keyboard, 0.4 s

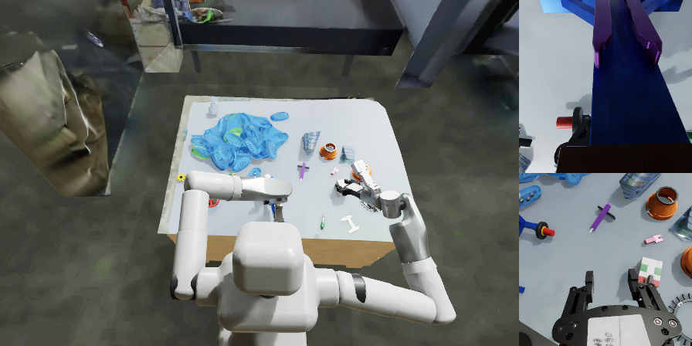R 356 1006 549, -36 64 67, 88 0 47, 40. L 67 1189 547, -5 96 26, -98 0 -18, 14. Camera 1243, 1 86 51, 100 -1 0

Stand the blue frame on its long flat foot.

R> x1 L> d1 r7 x11
